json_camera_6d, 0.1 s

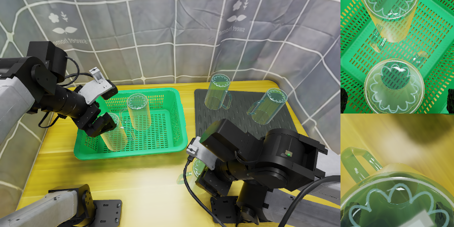R 98 166 488, -31 41 86, 54 -67 51, 71. L -192 8 504, 34 26 90, 68 60 -43, 94. Camera 592, 2 -59 -81
{"right": {"position": [0.098, 0.166, 0.488], "rotation": [-0.783, -0.622, 0.008, 0.537, -0.670, 0.513], "gripper": 0.071}, "left": {"position": [-0.192, 0.008, 0.504], "rotation": [0.655, -0.755, -0.023, 0.677, 0.600, -0.426], "gripper": 0.094}}

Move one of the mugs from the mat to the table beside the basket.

{"right": {"position": [0.096, 0.164, 0.489], "rotation": [-0.777, -0.630, 0.007, 0.547, -0.669, 0.502], "gripper": 0.065}, "left": {"position": [-0.192, 0.008, 0.504], "rotation": [0.656, -0.755, -0.023, 0.677, 0.601, -0.426], "gripper": 0.094}}
